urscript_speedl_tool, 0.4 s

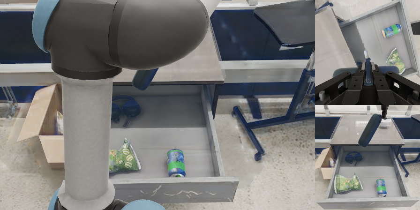R 51 570 909, 0 100 0, -33 0 -95, 9. Camera 829, 0 69 72, 100 0 0

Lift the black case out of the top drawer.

speedl(in_tool([-0.216, -0.197, -0.015, 0.21, -0.04, 0.00]), a=5)
rq_move(255)
